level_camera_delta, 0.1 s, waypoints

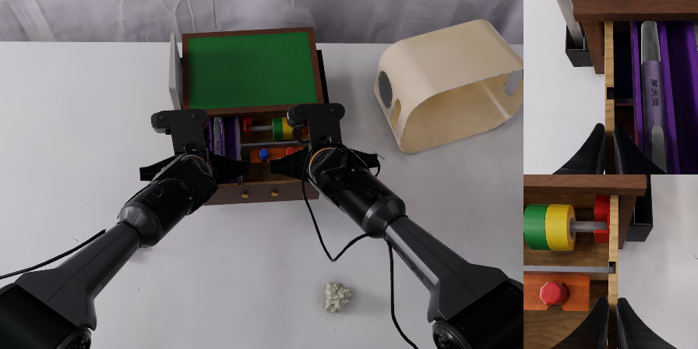R 91 835 450, -4 83 56, 100 0 6, 6. L -103 834 438, -3 83 56, 100 0 6, 6. Camera 972, 0 89 45, 100 0 0

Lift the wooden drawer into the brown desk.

R499503520499499500494 L498503518498499500494
